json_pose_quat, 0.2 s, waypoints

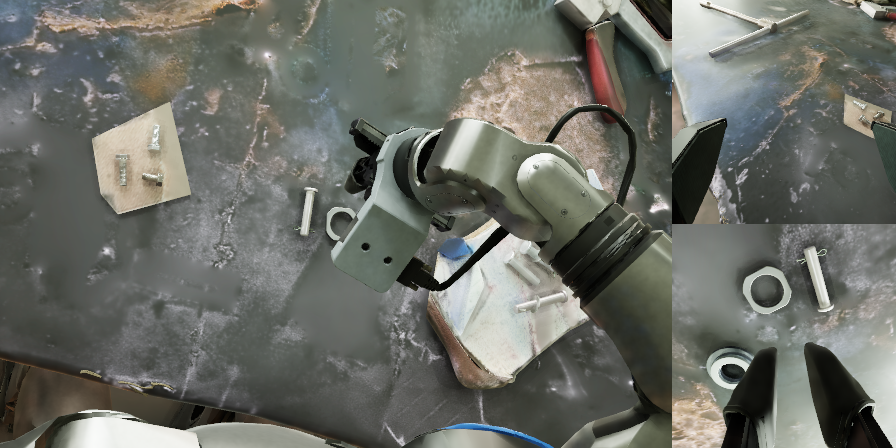R 257 -13 52, -1 1 -100, 18 98 0, 16. L 162 341 136, 83 -48 -28, -49 -87 4, 82. Camera 72 245 705, 21 -34 -92, 27 -88 39
{"right": {"position": [0.257, -0.013, 0.052], "rotation": [0.005, -0.091, -0.996, -0.003], "gripper": 0.016}, "left": {"position": [0.162, 0.341, 0.136], "rotation": [0.169, 0.776, -0.193, 0.576], "gripper": 0.082}}

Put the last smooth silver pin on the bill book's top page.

{"right": {"position": [0.244, 0.001, 0.052], "rotation": [0.000, -0.002, -1.000, -0.004], "gripper": 0.017}, "left": {"rotation": [0.170, 0.776, -0.193, 0.576]}}
